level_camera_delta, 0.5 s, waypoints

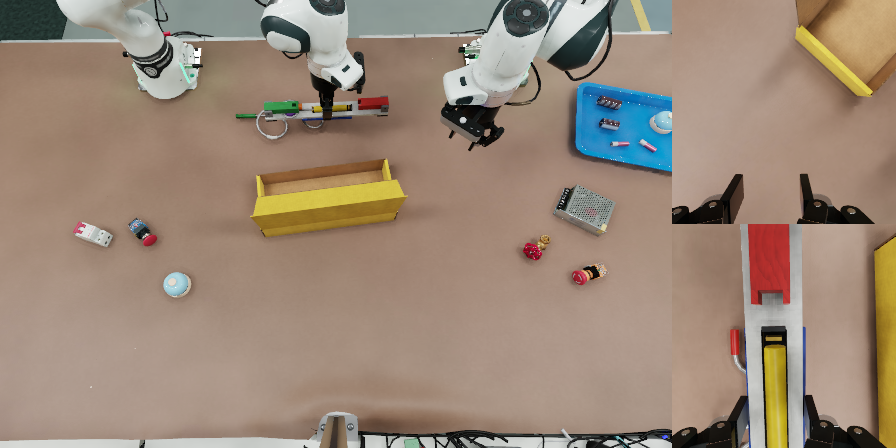R -35 914 678, -2 100 3, 6 3 -100, 50. L 292 818 518, 0 100 0, -77 0 64, 50. Camera 1044, -1 94 35, 100 1 0

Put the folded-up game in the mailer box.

R497510300496491497459 L500500500500500500499
